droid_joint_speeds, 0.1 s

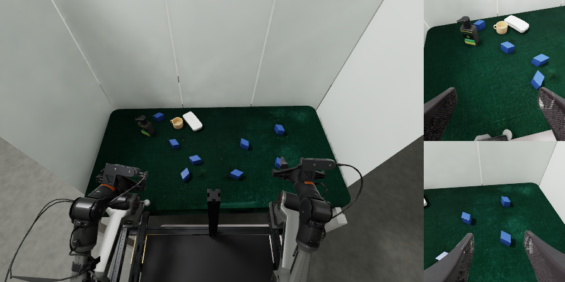R joints -15 -1 -29 12 62 -14, 115 -296 284, 90 -5 -44, -5 -100 2, 62. L joints -7 -1 -28 -3 70 5, 86 279 246, 79 -12 -61, -17 -98 -4, 100. Camera -242 -12 941, 56 0 -83, 0 -100 0

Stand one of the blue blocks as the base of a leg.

[0.15, 0.86, -0.35, -0.16, -0.04, -0.58, 0.39, 0.00, 0.00, 0.00, 0.00, 0.00, 0.00, 0.00]
